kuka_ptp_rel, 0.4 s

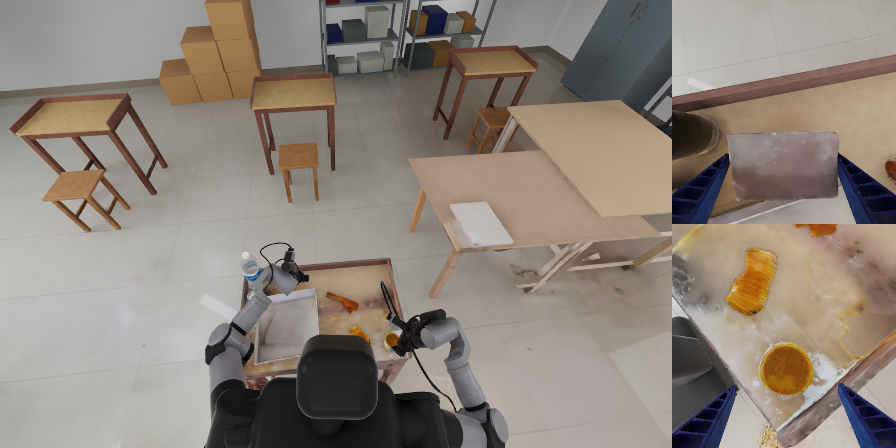R joints -5 -46 -4 -121 -64 88 -124, 319 -256 103, 25 40 -88, 85 -53 0, 87. L joints -56 35 -34 -72 37 69 58, 586 182 107, 54 -5 -84, -7 -100 1, 90. Camera -55 -30 1303, 62 2 -78, 1 -100 -1

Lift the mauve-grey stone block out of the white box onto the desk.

R: GRIP(86.3)
L: PTP_REL {A1 -0.57, A2 -4.94, A3 -1.41, A4 9.47, A5 -4.18, A6 -5.36, A7 -3.17}
L: GRIP(49.5)
